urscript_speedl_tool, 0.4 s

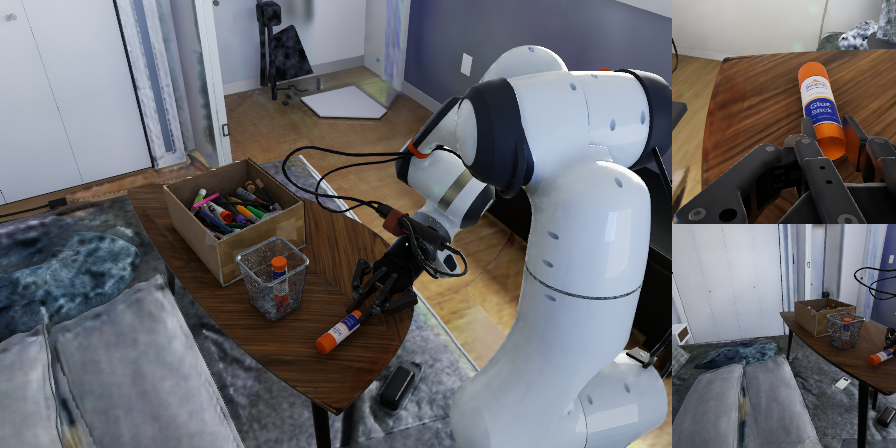R 45 716 651, -66 33 -68, -72 0 70, 26. Camera 739, 0 62 78, 100 -1 0

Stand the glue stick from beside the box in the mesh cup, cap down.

speedl(in_tool([0.000, -0.001, 0.000, 0.00, 0.00, 0.00]), a=5)
rq_move(255)
